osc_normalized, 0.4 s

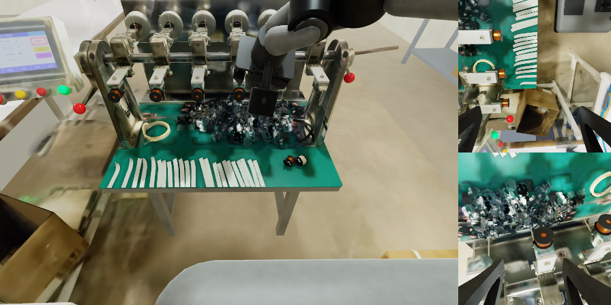R 498 11 294, 51 16 -84, 4 98 21, 53. L 487 175 477, -5 -1 -100, -100 1 5, 89. Base. Camera 62 61 534, 70 1 -71, 0 -100 -1

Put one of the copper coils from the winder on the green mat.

[0.000, 0.000, 0.000, 0.000, 0.000, 0.000, -0.19, 0.000, 0.000, 0.000, 0.000, 0.000, 0.000, -0.98, 0.043, 0.023, 0.000]
